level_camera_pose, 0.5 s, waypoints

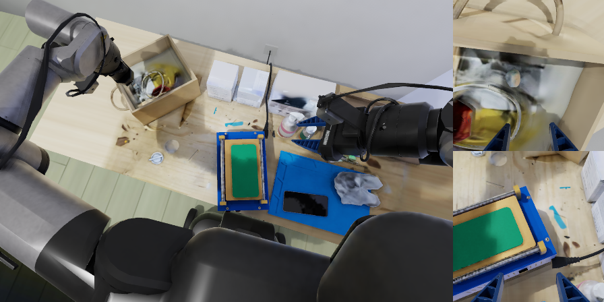R 179 482 153, -61 76 22, 35 0 94, 40. L -322 609 397, -11 96 27, -69 -27 67, 29. Camera 769, 1 98 22, 100 -1 0
R545620288439576522535500594040 L420652349489596527431473567029

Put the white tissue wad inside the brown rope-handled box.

done
